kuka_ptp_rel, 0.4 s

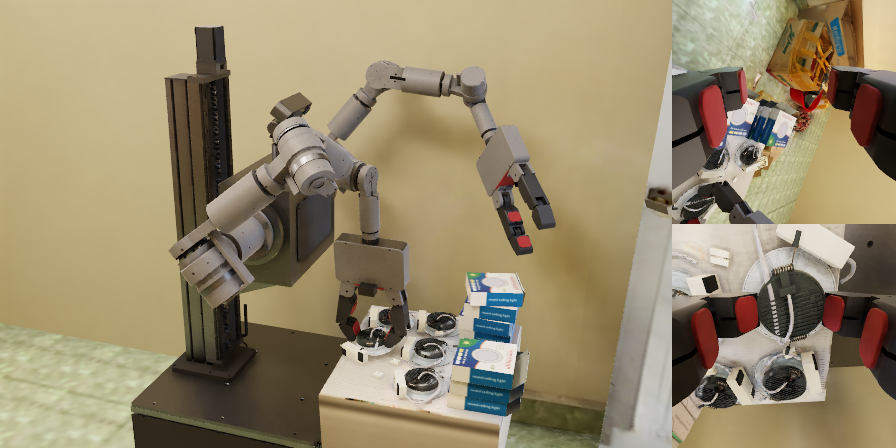R joints 39 102 147 89 139 -50 -13, 340 -34 27, 1 15 -99, -100 7 0, 52. L joints 129 -84 -96 -56 143 58 -24, 698 121 294, 47 -61 -64, 34 -54 77, 106. Torso joints 197. Base. Camera 784 -1635 943, -30 89 -34, 95 32 0

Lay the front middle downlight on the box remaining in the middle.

R: PTP_REL {A1 1.47, A2 -1.47, A3 4.05, A4 -3.50, A5 0.92, A6 -6.68, A7 -1.02}
R: GRIP(41.7)
